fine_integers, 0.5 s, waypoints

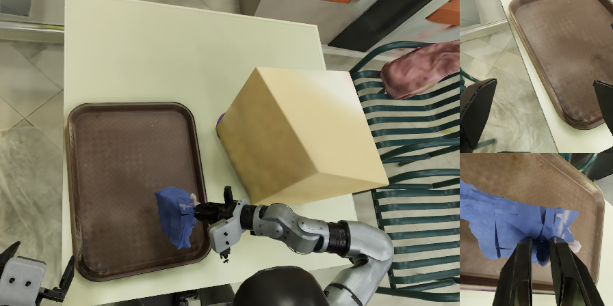R 225 9 161, 20 70 -69, 79 30 53, 11. L 154 286 196, 76 -27 -58, -33 -94 1, 82. Camera 136 212 870, 28 -36 -89, -6 -93 35
22535,940,16143,-13395,-23795,-11419,1146,15387,28625,19615,26244,-4331,13410,8180

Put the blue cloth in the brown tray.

22287,2692,16047,-12584,-24491,-11188,0,15674,28395,18853,26125,-3826,13424,7598
